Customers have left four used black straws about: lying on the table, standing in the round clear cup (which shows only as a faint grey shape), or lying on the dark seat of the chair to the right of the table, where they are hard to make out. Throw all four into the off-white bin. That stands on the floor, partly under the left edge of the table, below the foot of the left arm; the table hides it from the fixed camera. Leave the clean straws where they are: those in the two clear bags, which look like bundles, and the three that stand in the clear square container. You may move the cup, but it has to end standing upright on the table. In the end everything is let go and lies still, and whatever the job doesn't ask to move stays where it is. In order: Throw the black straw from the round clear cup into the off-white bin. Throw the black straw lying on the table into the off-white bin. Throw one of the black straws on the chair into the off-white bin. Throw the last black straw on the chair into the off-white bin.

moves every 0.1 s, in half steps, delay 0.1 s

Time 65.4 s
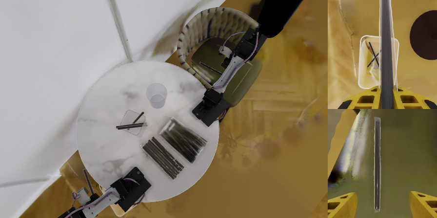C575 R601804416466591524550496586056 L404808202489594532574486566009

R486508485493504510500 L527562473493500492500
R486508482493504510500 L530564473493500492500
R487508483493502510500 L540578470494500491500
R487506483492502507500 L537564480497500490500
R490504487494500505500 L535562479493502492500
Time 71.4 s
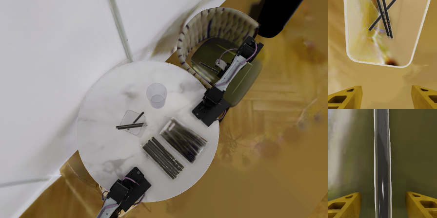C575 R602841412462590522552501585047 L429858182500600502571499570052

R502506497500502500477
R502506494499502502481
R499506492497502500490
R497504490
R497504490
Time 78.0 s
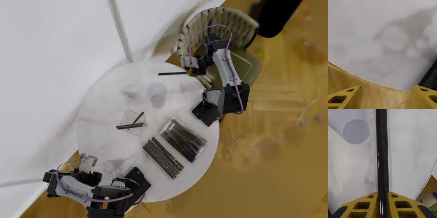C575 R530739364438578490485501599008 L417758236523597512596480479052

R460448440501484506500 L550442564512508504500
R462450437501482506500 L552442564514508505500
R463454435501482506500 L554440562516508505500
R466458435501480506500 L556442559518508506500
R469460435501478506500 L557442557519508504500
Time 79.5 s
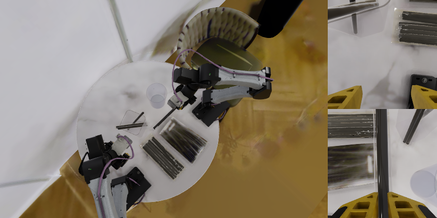C575 R514729313458580458428499569008 L456732264525592530578499437052

R439516475510516510500 L561434555534510501500
R450504498508518513500 L560432557537508500500
R456496515505518514500 L536446549532500501500
R466496512505512514500 L532444548530498500500
R472498511504508511500 L531444545530498500500
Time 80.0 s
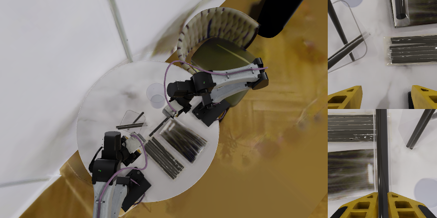C575 R510732308458582461429497571008 L468725269531588536569505428052

R473498510504508511500 L538442546532502501500
R480498507504506508500 L525450541528498499500
R485500504502504507500 L517454540527496497500
R492500501 L517454537526496499500
L523452537526498499500
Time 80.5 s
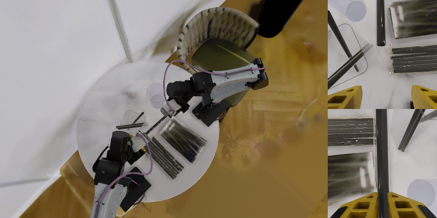C575 R507732309453581465432493573008 L474721272532585542567511426052

L521452535526498499500
L517454537525496496500
L517454535525496496500
L517454535525498496500
L518454533525498496500
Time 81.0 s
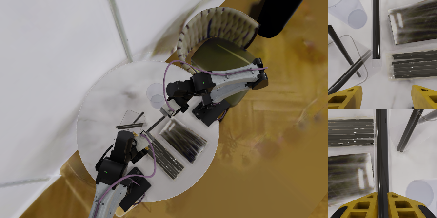C575 R506732309452581465433492574008 L477719273533584544565514425052

L513456532522498497500
L510458530522496497500
L506460529521496495500
L505460526520496497500
L505462526518496496500
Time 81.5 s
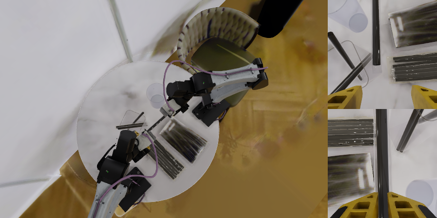C575 R506732309452581465433492574008 L479719275533583545564516425052

L507462525518496496500
L505468521518496496500
L503480512511498498500
L500488507507498498500
L499494502
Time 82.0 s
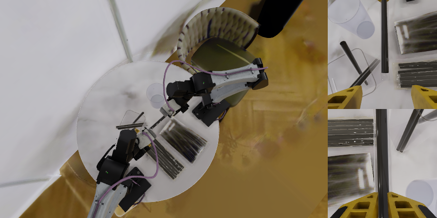C575 R506732309452581465433492574008 L479715278533579551565520427052

L500496500
hold
hold
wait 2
L507518510
L516536522
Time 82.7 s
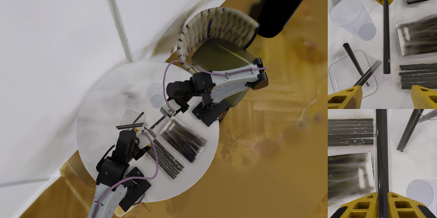C575 R506732309452581465433492574008 L479714278533578553566521428052

L523552532
L525564533
L520548527
L515540526
L515536524
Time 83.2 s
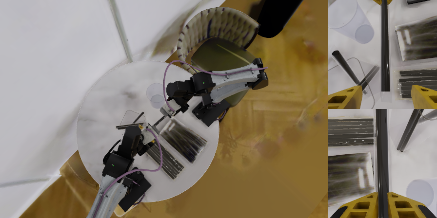C575 R506732309452581465433492574008 L483721283534578552566520427052

L513536522
L511540518
L509532512
L507528508498500503495
L507528508498502503495
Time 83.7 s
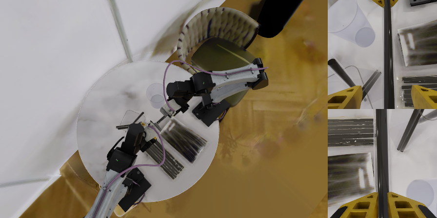C575 R506732309452581465433492574008 L485724286534577553566520428051

L507534508
L507538508495500504500
L506534505495500504491
L505530504495500504491
L502526501495500504477
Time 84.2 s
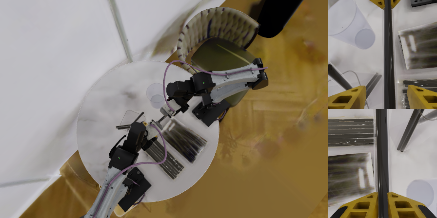C575 R506732309452581465433492574008 L486726288534577554566521428042

L501526498495500504481
L500524497495500504490
L501524496495502504500
L501524496495502504500
L499524494495502504500
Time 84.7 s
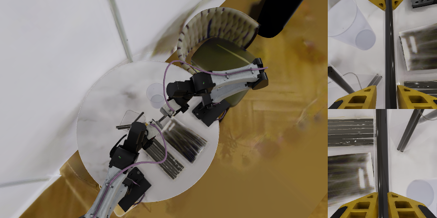C575 R506732309452581465433492574008 L486727289534577554566521428021

L501520496495502504486
L500512497498502503486
L500506500499500502495
hold
hold
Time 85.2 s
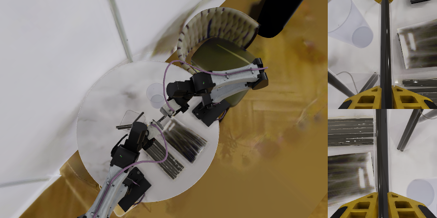C575 R507732309453581465433493574008 L487729288534578552566520427008

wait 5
R498500499500498500520
R498500499500498500520
R497500500500500500513
R499500502 L501494498
L504494498
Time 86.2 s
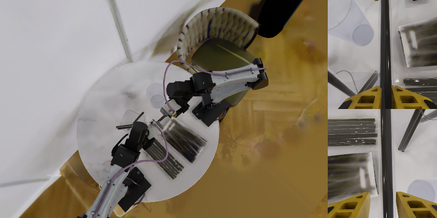C575 R507732309453581464432493573028 L486730288532579552566521428008

L504494498
R512476511500500500508 L481488479501502498495
R526454522500500500508 L461482459501502498495
R537434535500504500512 L450476440496494505495
R546426539501506498509 L448478429492490511507
R546440549500516493513 L464478441487478520500
R540454557498526486509 L471468459490468527500
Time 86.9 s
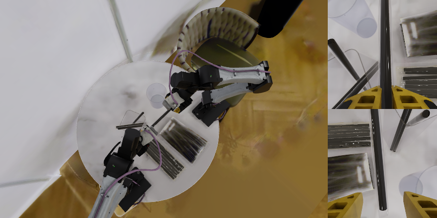C575 R509721315448578467436490576046 L479727281529579554568523430008

R530470567497536483513 L477452481501458528500
R522478568496542482508 L468448496509448529500
R519482569495544484500 L458444506519442524500
R518480570496546485500 L452438514526440519500
R518476573495548486500 L439440519530438513500
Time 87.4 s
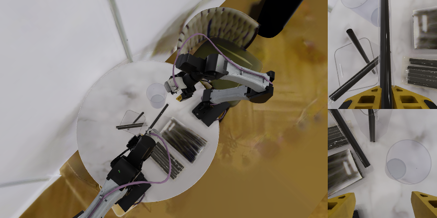C575 R511713330444580481460493591060 L479718278506580559575535444008

R520474574496550489500 L429436519534438505500
R520480577496552489500 L411452516530442497500
R521486575494552488500 L400464511526446492500
R523490577494552488500 L392480502521452488500
R521492580494554488500 L397496498516458489500
